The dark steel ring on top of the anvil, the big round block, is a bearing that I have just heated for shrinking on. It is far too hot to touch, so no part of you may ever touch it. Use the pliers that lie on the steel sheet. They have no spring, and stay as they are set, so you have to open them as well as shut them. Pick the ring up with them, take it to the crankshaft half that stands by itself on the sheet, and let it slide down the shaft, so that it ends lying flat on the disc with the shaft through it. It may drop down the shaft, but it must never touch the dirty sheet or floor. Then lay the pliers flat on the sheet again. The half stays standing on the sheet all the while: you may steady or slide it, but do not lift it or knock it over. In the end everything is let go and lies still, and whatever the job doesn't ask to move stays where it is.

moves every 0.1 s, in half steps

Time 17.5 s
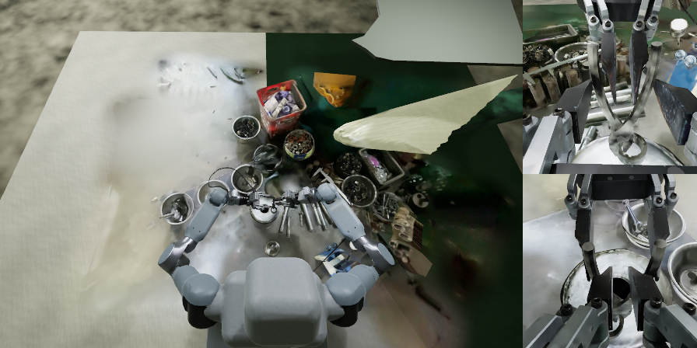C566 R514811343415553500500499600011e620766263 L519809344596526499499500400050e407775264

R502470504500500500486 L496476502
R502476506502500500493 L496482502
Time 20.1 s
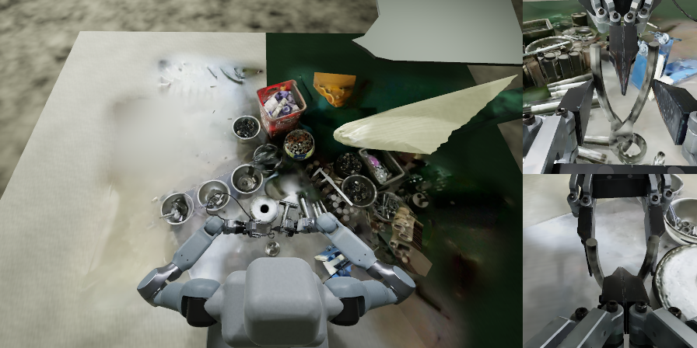C566 R511819307415553501500498600000e632760239 L515817308596527500499502400048e392771237

R496540466 L501540468
R499530478e495510482 L503528478
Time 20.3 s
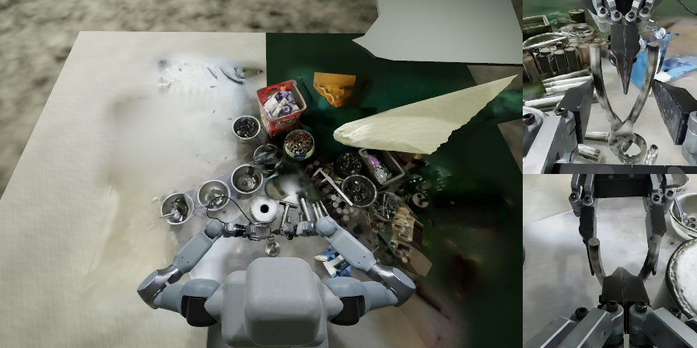C566 R511823304415553501500498600000e632760237 L514821306596527500499501400048e392771235

R498514490e493510488 L504512490
R498504496 L504506492
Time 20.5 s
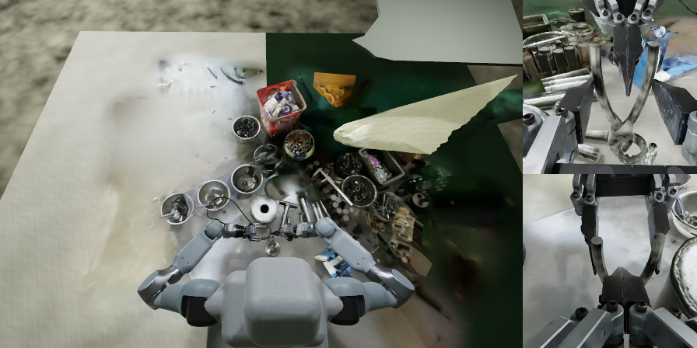C566 R511824304415553501500499600000e631761236 L514822305596527500499501400048e392771235

L504502494
L504502494
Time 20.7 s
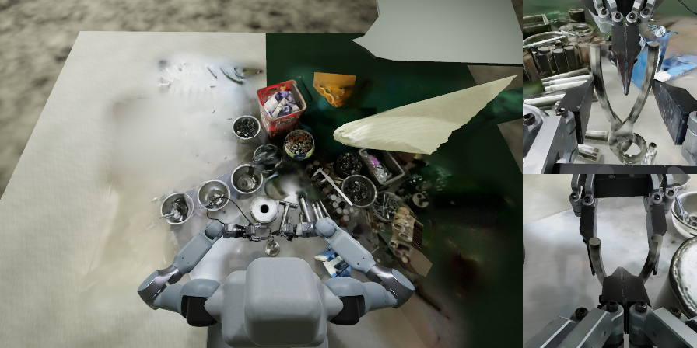C566 R511824304415553501500499600000e631761236 L514822305596527500499501400048e392771235

L504500496
L504500496
L504500496
hold
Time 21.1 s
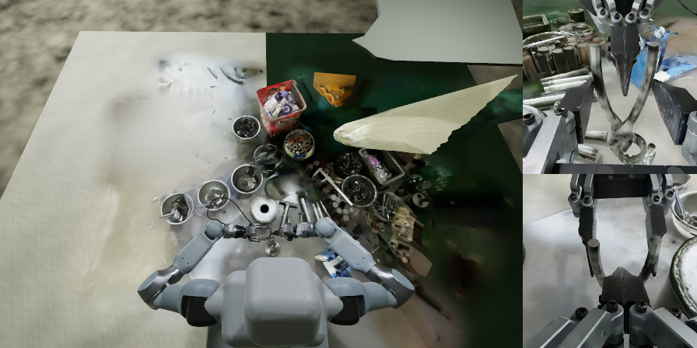C566 R511824304415553501500499600000e631761236 L515822305596527500499501400048e392771235

hold
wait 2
R502500494 L504500494
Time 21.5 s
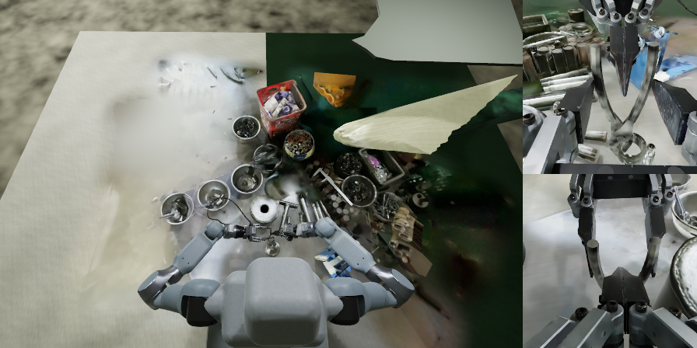C566 R511824303415553500500499600000e631761236 L515822305596527500499501400048e393771235

R502500490 L505500488
R507502482 L511502477
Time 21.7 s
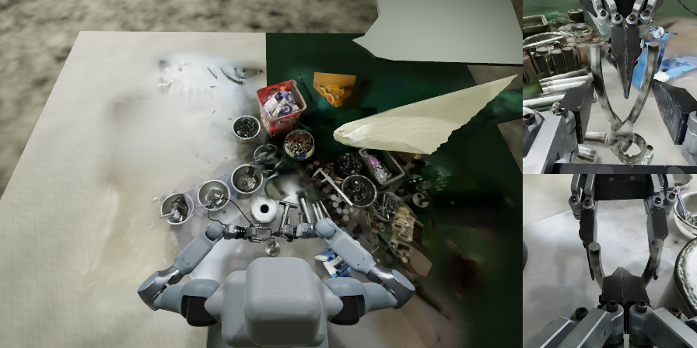C566 R511824302415553500499499600000e631761235 L516822303596527500499501400048e393771234

R511502477 L513504473
R513506473 L515506469
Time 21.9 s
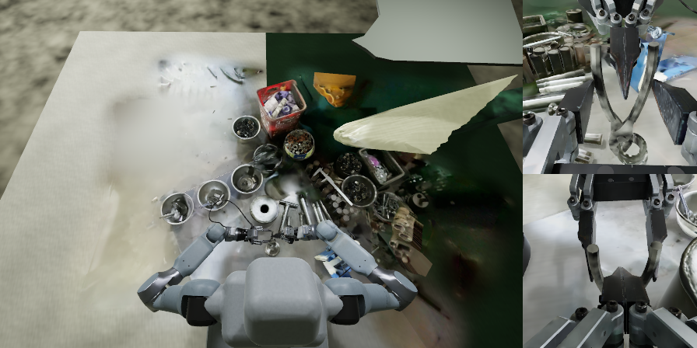C566 R512824300415553500499498600000e633759234 L517823301596527500499501400048e392771233

R513508473 L513506471
R509506484 L507504482
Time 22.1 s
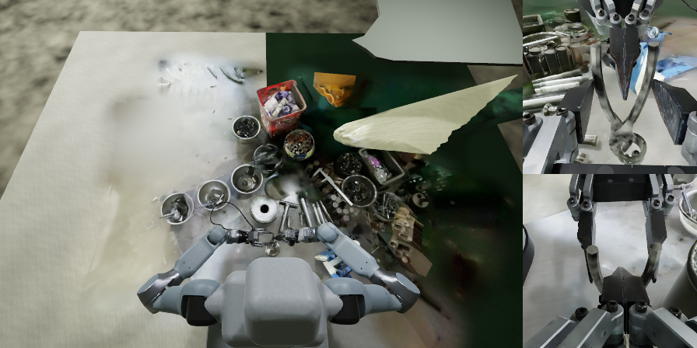C566 R513825297415553500499499600000e634758232 L518824298596527500499501400048e392771232

R506510490 L503510488
R504512496 L504514494
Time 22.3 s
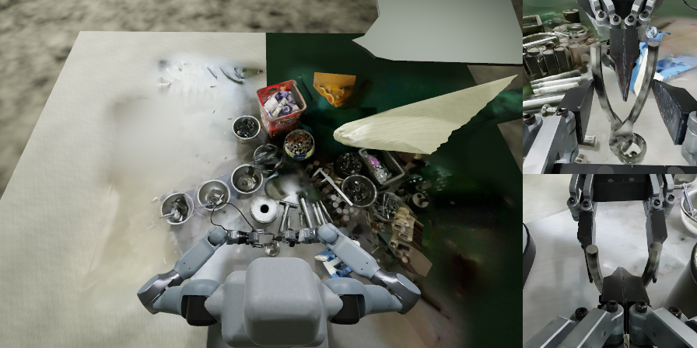C566 R513826296415553500499498600000e634757232 L519824297596526499499501400047e393772231

R506514494 L504516492
R504516496498502500514 L500516496
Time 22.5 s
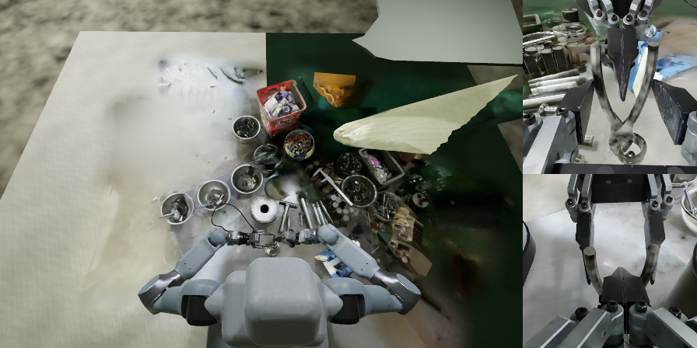C566 R514827296415553500499498600001e634757231 L519825297596526499499501400047e393772231

R502518498498502500509 L498516500
R502514500500500500507 L498514500
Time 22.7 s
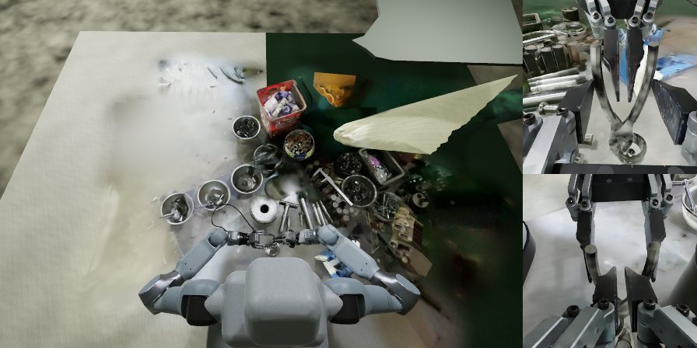C566 R514828296415553500500499600008e633758231 L519827297596526500499501400047e394773231

R500508500500500500506 L498510500
R500506502500500500506 L498506500
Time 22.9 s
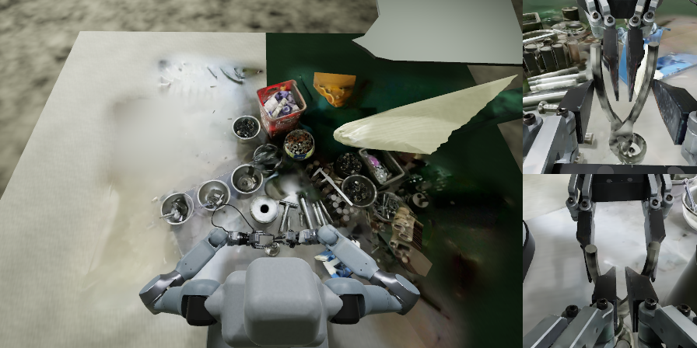C566 R514829296415553500500499600011e633758231 L519827297596526500499501400047e394773231

R500504502500500500540 L498504500
R502502502500500500540 L500502502
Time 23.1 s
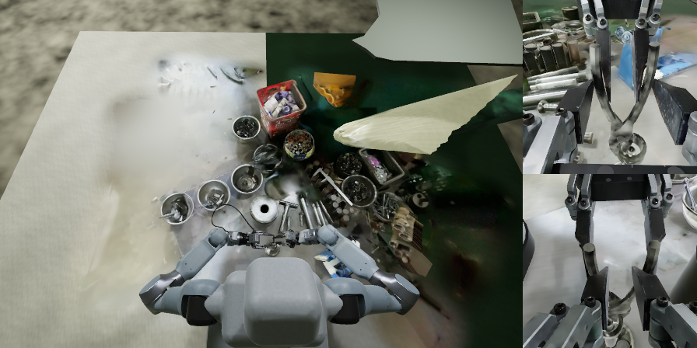C566 R514829296415553500500499600021e633758231 L519828297596527500499501400049e394773231

R500500502500500500537 L500502502500500500505
R500500502500500500535 L500502502500500500490
